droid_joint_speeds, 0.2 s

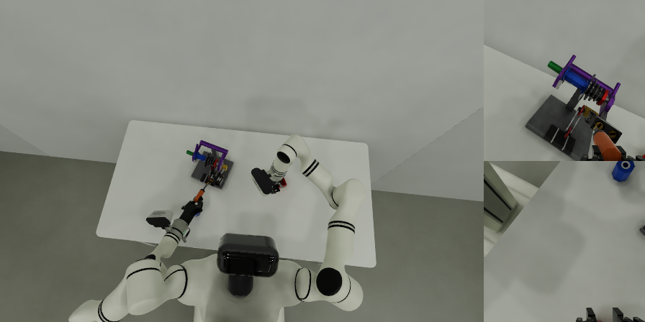R joints 75 88 -119 -67 81 97 -71, 353 -104 192, -8 12 -99, 86 52 0, 25. L joints 29 -87 137 126 -142 21 86, 299 182 174, 83 -30 -48, -5 -88 47, 19. Camera 19 3 1282, 38 0 -92, 3 -100 1

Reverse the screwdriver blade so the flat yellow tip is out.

[0.00, 0.00, 0.00, 0.00, 0.00, 0.00, 0.00, 0.57, 0.00, -0.01, 0.01, 0.00, 0.00, 0.01, 0.01, 1.00]
